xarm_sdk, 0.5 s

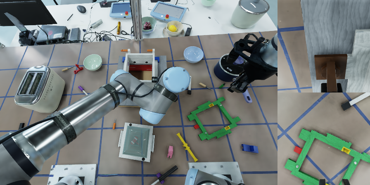R 399 -367 334, 0 0 -100, 75 -66 0, 21. L 524 -131 195, 50 -3 -86, 6 100 0, 11. Camera 182 -28 795, 41 4 -91, -2 -100 -6
right.set_servo_cartesian([399.0, -366.8, 333.5, -179.7, 0.0, 49.0])
right.set_gripper_position(207)
left.set_servo_cartesian([523.5, -131.0, 194.6, 179.8, 30.2, 176.5])
left.set_gripper_position(102)

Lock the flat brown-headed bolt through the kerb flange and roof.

right.set_servo_cartesian([399.1, -367.0, 333.5, -179.8, 0.0, 48.9])
right.set_gripper_position(202)
left.set_servo_cartesian([523.9, -131.2, 192.8, 179.9, 30.3, 176.5])
left.set_gripper_position(0)
